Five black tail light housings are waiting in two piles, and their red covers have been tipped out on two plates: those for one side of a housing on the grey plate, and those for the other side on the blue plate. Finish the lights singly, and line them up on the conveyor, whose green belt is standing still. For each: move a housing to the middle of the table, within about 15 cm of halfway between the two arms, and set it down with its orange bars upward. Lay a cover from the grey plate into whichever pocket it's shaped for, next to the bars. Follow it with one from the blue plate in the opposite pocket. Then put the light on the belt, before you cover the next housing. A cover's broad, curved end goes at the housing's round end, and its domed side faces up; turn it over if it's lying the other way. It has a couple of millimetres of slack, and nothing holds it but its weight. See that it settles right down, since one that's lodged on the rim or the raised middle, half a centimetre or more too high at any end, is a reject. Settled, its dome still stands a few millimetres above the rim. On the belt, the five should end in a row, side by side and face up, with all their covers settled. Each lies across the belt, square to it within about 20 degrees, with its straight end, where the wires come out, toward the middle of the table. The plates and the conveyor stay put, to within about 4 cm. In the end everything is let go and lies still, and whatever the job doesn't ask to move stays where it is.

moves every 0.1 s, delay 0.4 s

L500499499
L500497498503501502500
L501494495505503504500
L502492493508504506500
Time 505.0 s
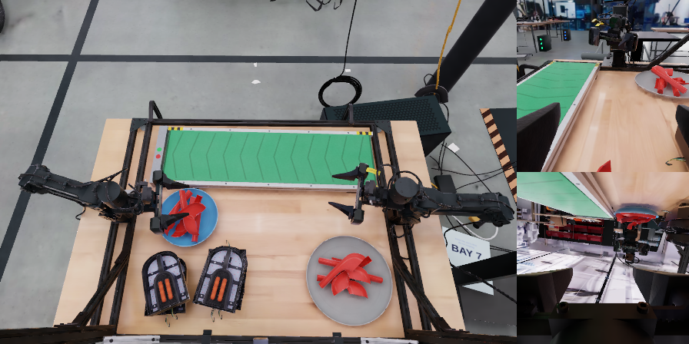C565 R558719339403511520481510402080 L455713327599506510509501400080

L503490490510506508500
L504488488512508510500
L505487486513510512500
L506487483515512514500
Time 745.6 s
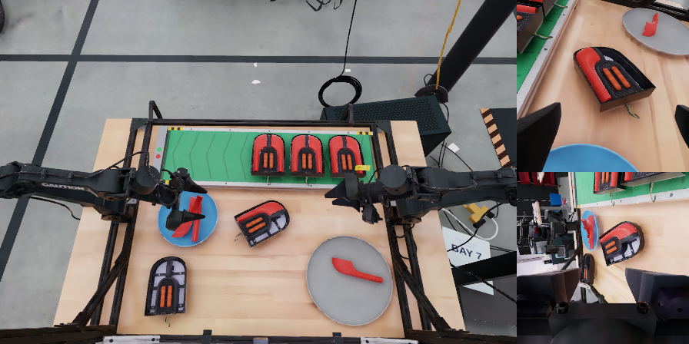C565 R553709327413550501550587500059 L466720326583555496512475404079

L489516502493477526500
L488513503496476525500
L488510504499476523500
L488507504501478520500
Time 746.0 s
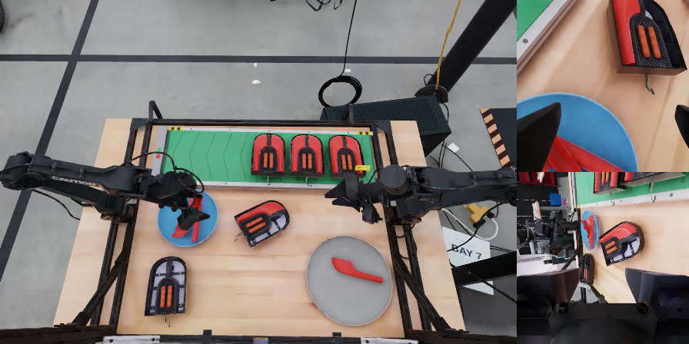C565 R553709327413550501550587500059 L463728326558581504548470418079

L489504503503480518500
L490501504505482515500
L491500504506484512500
L493499503506488510500
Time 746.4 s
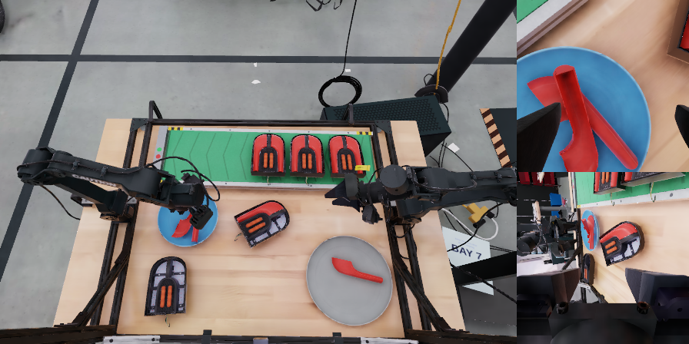C565 R553709327413550501550587500059 L458732328526595516579489439079

L495499502504491507500
L498499501503495504500
L499500501501498502500
hold
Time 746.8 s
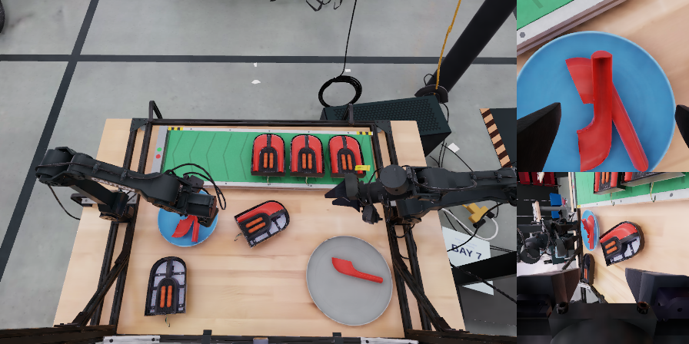C565 R553709327413550501550587499059 L455732329504596527590508458079

hold
hold
hold
L500506502501499501495
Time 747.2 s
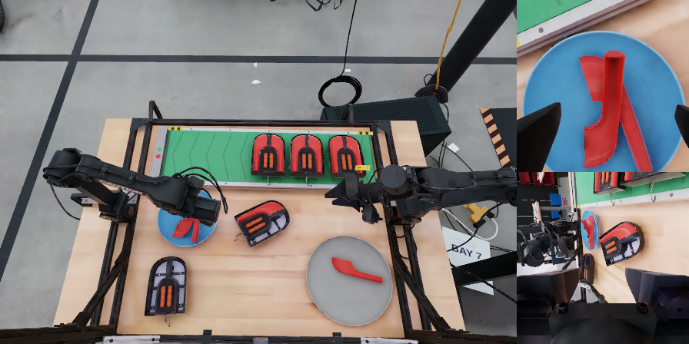C565 R553709327413550501550587499059 L454731330499596530592512462079

L501512503501500502495
L501513504501500503492
L501513504501499503492
L501513505501499503492
L501513505501500502492
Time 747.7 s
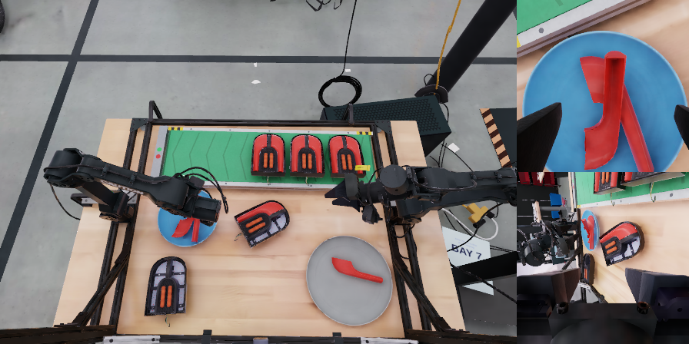C565 R553709327413550501550587499059 L454733330498595530592514462075

L500513505500500501492
L499513504500500501492
L499514504500500500492
L500513504500500500492
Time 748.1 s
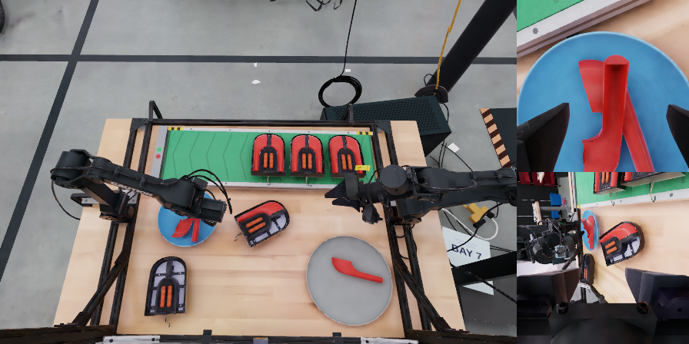C565 R553709327413550501550587499059 L454738332494595531591518463064

L500509504500500500492
L500505502500500500492
L500503501500500500492
L500502501500500500492
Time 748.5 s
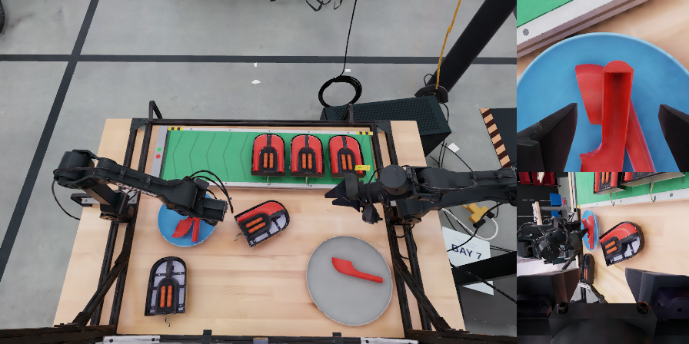C565 R553709327413550501550587499059 L454744333494595531591518463053

L499502501500500500492
L500502501500500500494
L499502501500500500492
L500501500500500500492
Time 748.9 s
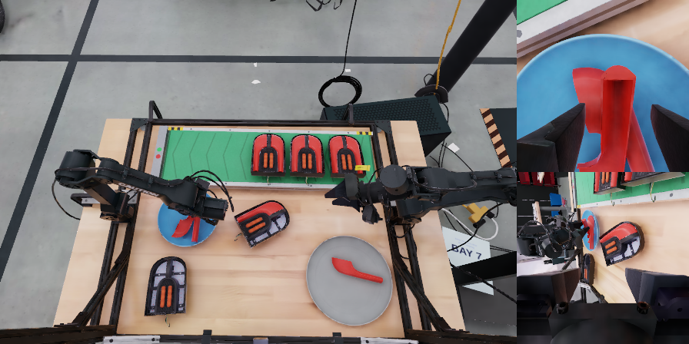C565 R553709327413550501550587499059 L454745334494595531591518463042

L499501500500500500492
L501500500500500500492
L500500500500500500492
L500500500500500500492
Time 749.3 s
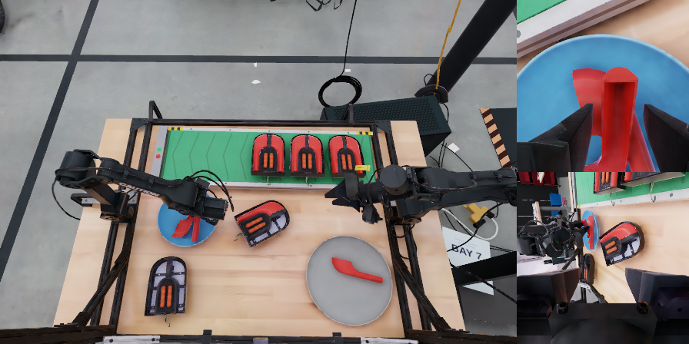C565 R553709327413550501550587499059 L454746334494595531591518463031

L500500500500500500492
L500500500500500500492
L500500500500500500492
L500500500500500500495
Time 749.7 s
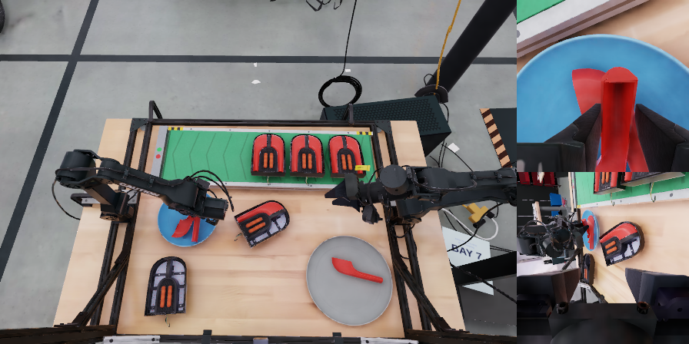C565 R553709327413550501550587499059 L454746334494595531591518463020

L500500500500500500495
L500497500500500500506
L500494500
L500492500
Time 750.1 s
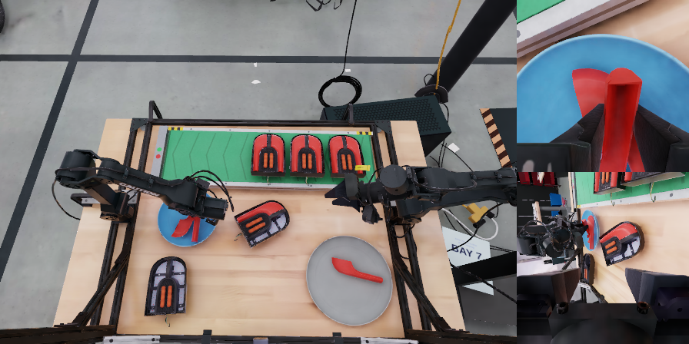C565 R553709327413550501550587499059 L454746334494595531591518463019

L500492500
L500481500
L500470500
L500465500
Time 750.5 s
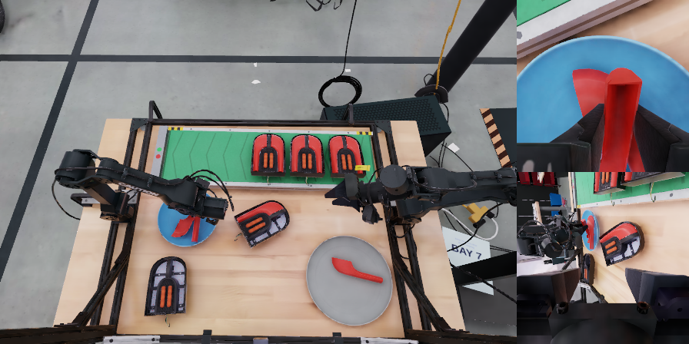C565 R553709327413550501550587499059 L454744334494595531591518463019

L500466500
L500466500
L499465500
L499479500
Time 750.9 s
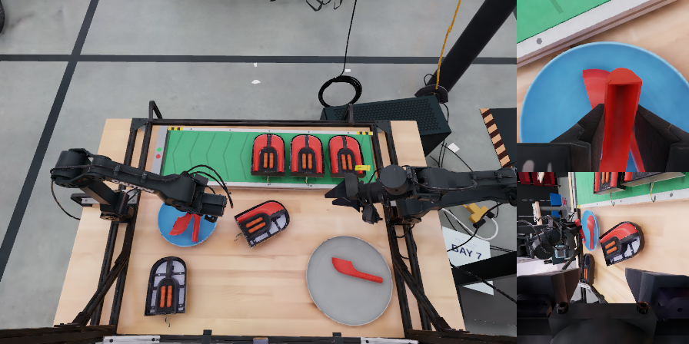C565 R553709327413550501550587499059 L454734334494595531591518463019

L500493500
hold
hold
hold
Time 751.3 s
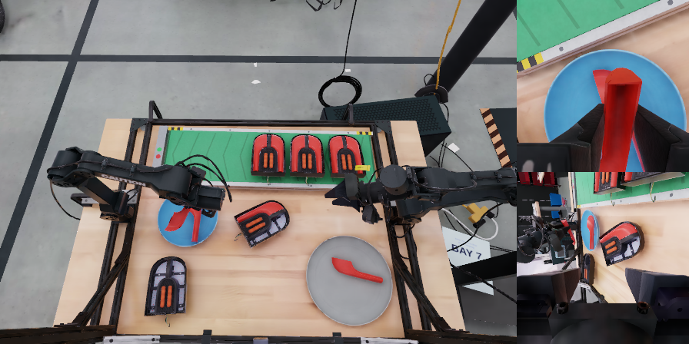C565 R553709327413550501550587499059 L454722334493595531591518463019

hold
L501501499499503498500
L504503498498506495500
L506503497497509493500
L507503497497511490500
L507504496497513488500
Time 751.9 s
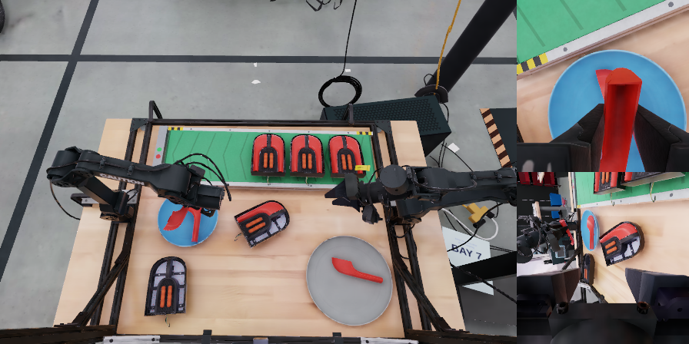C565 R553709327413550501550587499059 L454723334495595531591517462019

L509504496497515486500
L510502495498517485500
L511500494500519483500
L511499494502520481500
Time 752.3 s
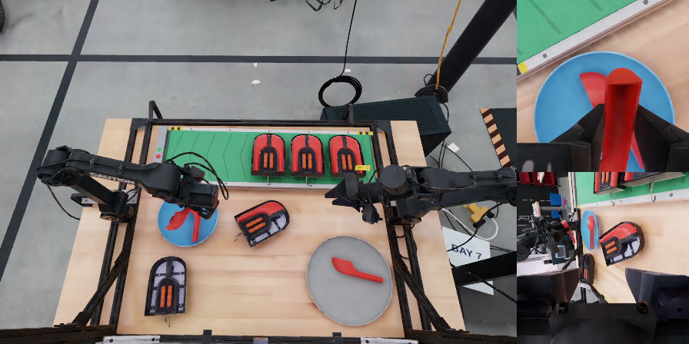C565 R553709327413550501550587499059 L457724333511596526586504449019

L511496494503521479500
L511494494505521479500
L510492494507520478500
L508490495509519478500
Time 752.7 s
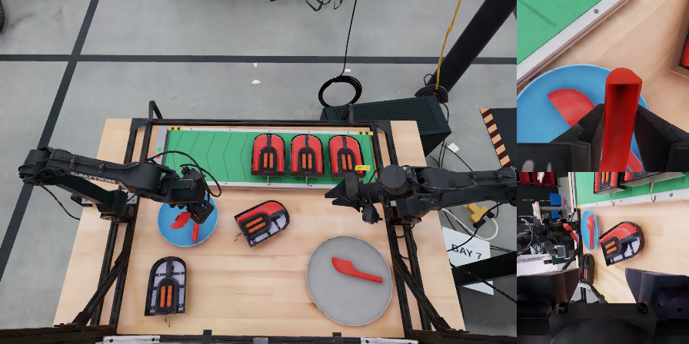C565 R553709327413550501550587499059 L461725331539590518568485429019

L506488495510518477500
L503488495512516478500
L502486496513514478500
L500486496513512480500
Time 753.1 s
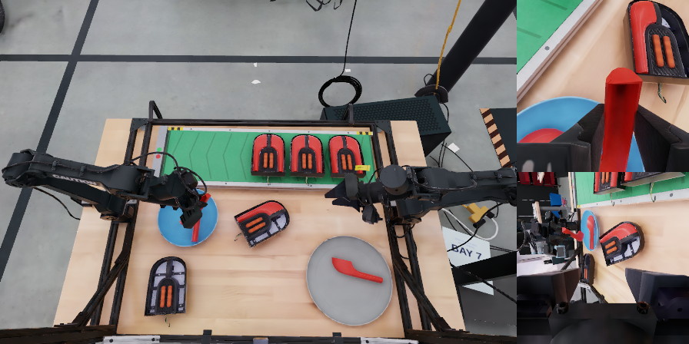C565 R553709327413550501550587499059 L465722329568573510539475411019

L498487497513510481500
L497489497512509483500
L497490497511507485500
L497492498509505488500
